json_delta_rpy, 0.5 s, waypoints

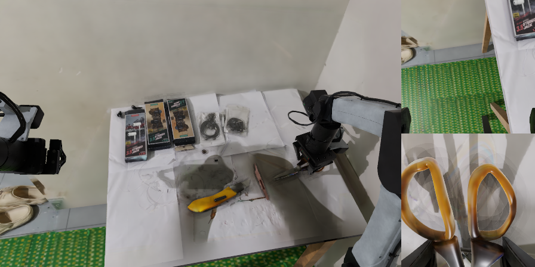R 332 -317 32, -3 0 -100, -96 -27 3, 53. L 277 356 246, 50 0 -87, -8 -100 -4, 97. Camera -75 41 742, 61 -6 -79, -9 -100 0

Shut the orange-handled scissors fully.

{"right": {"position": {"x": 2.9, "y": -7.8, "z": -5.9}, "rotation": {"roll": 0.0, "pitch": -1.0, "yaw": -11.1}, "grip": 0.12}, "left": {"position": {"x": 0.2, "y": 0.1, "z": 0.1}, "rotation": {"roll": 0.0, "pitch": 0.0, "yaw": 0.1}, "grip": 1.00}}
